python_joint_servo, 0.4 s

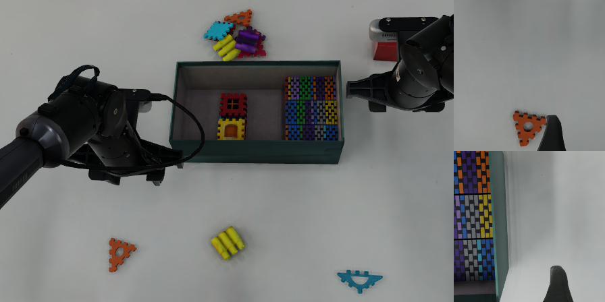R joints 27 105 -77 -14 55 35, 373 -163 155, 24 -2 -97, -2 -100 2, 49. L joints -17 91 -54 1 56 -15, 260 233 136, -1 1 -100, -3 -100 -1, 57. Camera -12 24 856, 40 9 -91, 3 -100 -8
right.servo_j([0.472, 1.827, -1.345, -0.238, 0.955, 0.613])
right.gripper.move(0.049)
left.servo_j([-0.294, 1.597, -0.943, 0.012, 0.984, -0.268])
left.gripper.move(0.057)

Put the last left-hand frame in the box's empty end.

right.servo_j([0.473, 1.818, -1.344, -0.227, 0.957, 0.610])
left.servo_j([-0.290, 1.589, -0.947, 0.011, 0.988, -0.276])
